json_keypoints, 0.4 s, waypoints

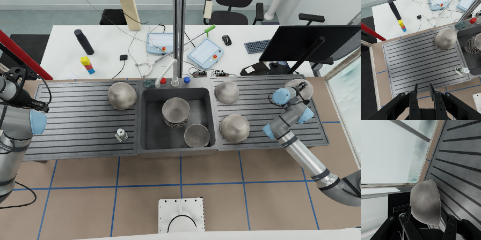R 701 -706 277, 41 -72 -56, -28 48 -83, 81. L 513 599 482, 11 2 -99, -24 -97 -5, 35. Camera 164 29 1186, 37 -3 -93, -3 -100 2
{"right": {"points": [651.3, -619.5, 343.3, 715.1, -730.5, 318.9, 687.0, -681.6, 234.5]}, "left": {"points": [499.3, 596.2, 601.3, 506.4, 572.4, 480.7, 519.7, 625.8, 483.6]}}

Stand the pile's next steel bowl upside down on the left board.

{"right": {"points": [630.8, -597.0, 393.5, 693.1, -700.2, 349.6, 670.2, -645.0, 281.2]}, "left": {"points": [499.4, 596.1, 601.4, 506.4, 572.0, 480.8, 519.7, 625.8, 483.6]}}
